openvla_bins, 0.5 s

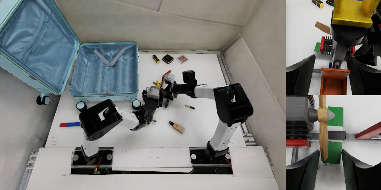R 138 -10 952, -83 3 56, 30 -82 49, 44. L 72 -6 877, 28 -76 58, 96 20 -19, 60. Camera 850, -1 -51 -86

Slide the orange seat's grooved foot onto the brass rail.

127 128 127 128 128 127 117 125 124 116 128 127 127 163
